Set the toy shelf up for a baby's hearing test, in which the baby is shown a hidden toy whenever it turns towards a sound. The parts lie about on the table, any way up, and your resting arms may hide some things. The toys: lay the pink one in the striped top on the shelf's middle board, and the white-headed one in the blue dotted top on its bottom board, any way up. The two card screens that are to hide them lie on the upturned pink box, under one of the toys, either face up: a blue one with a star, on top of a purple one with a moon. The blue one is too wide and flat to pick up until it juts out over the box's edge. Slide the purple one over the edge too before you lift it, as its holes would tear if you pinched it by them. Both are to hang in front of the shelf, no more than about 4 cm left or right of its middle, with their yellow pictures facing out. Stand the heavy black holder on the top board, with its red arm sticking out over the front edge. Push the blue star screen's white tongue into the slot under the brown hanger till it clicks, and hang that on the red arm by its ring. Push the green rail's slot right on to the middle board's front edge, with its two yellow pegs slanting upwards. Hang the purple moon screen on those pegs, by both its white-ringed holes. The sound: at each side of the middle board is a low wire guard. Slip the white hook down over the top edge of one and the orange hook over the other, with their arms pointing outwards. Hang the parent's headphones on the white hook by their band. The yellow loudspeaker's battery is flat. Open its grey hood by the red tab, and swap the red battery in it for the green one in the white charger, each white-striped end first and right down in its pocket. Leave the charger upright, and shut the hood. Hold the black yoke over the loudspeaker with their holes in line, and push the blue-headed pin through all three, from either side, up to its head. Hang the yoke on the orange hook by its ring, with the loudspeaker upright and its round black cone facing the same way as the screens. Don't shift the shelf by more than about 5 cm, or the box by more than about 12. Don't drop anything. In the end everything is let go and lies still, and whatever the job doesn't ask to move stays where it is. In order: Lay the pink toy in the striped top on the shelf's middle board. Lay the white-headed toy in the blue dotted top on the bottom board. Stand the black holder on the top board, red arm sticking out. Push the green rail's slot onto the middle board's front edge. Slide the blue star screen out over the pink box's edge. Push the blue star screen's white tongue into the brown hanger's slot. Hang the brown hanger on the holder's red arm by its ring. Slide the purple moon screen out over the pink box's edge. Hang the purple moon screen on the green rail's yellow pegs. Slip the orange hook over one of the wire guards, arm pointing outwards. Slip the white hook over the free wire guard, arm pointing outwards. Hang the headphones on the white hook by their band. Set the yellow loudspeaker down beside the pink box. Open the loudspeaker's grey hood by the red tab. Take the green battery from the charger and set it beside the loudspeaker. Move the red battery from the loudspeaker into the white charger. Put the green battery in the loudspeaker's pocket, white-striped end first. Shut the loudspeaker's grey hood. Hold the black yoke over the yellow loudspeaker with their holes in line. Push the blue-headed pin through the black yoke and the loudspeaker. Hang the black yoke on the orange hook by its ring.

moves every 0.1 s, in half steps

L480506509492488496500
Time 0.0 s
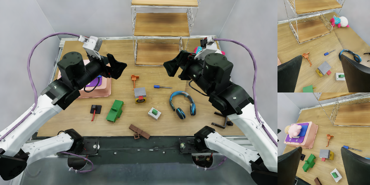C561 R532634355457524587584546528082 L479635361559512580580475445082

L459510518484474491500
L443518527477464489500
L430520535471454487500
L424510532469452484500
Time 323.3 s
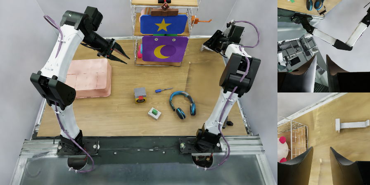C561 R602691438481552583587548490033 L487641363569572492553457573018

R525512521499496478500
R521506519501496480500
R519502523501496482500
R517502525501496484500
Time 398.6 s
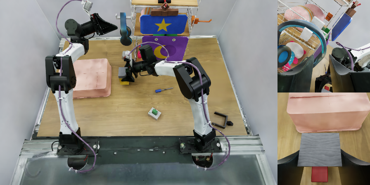C561 R473699384406535499499500600060 L472643423593479529512443419031

R496488498
R498492500
hold
R504504496
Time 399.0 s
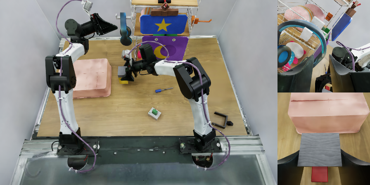C561 R472698385406534498498499600060 L472643423593479529512443419031

R504502498
R504502498
R504504496
R502502498
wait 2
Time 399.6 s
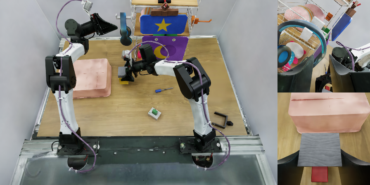C561 R472698384406534498498501600060 L472643423593479529512443419031

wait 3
R502512500
R502522498
R504532498
R504538496
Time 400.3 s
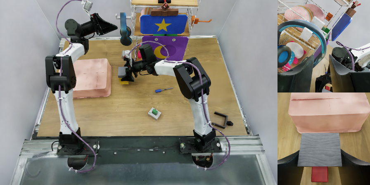C561 R473698384406534498498500600060 L472643423593479529512443419031

R504538496
R502542496
R502546498
R502552500
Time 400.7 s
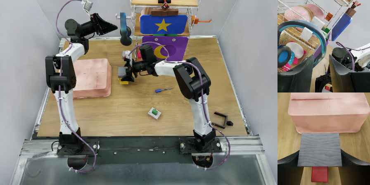C561 R472699384406534498498499600060 L472643423593479529512443419031

R504556498
R504560498
R502560496
R502556496
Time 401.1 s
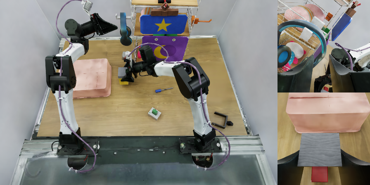C561 R472700385406533498498499600060 L472643423593479529512443419031

R502552496
R504548496
R504544496
R504544496
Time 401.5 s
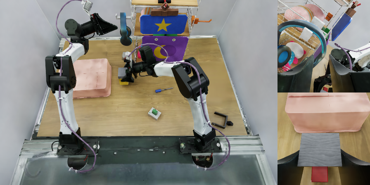C561 R472701385406533498498499600060 L472643423593479529512443419031

R504544496
R504542494
R504532494
R502512498
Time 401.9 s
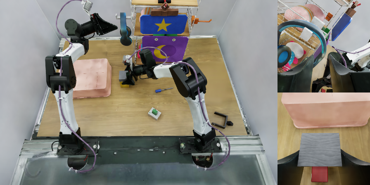C561 R473707384406535497498501600060 L472643423593479529512443419031

R500494504
R500496502
hold
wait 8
R500496500500500500514
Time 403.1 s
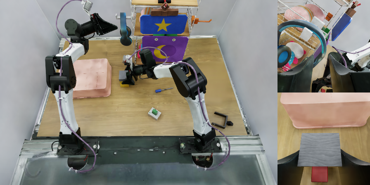C561 R473707384406535498498501600060 L472643423593479529512443419031

R500496500500500500514
R500496500500500500513
hold
hold
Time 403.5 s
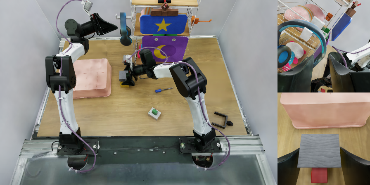C561 R473707384406535498498500600073 L472643423593479529512443419031

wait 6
R520482501502500502500 L496502498502498506500
R538466502506500504500 L492504498505496512500
R558470501504504506500 L490506494509492520500
R572478502504508510500 L486512491513490525500
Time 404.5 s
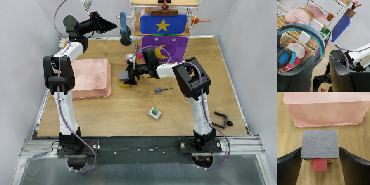C561 R478704385406534501501500600073 L472640423593482530516446417031

R572490500503512516500 L485528489513490529500
R568498497503516522500 L484546493510488533500
R569494487505522518500 L486564493506488534500
R573482486511528515500 L488574491504488536500
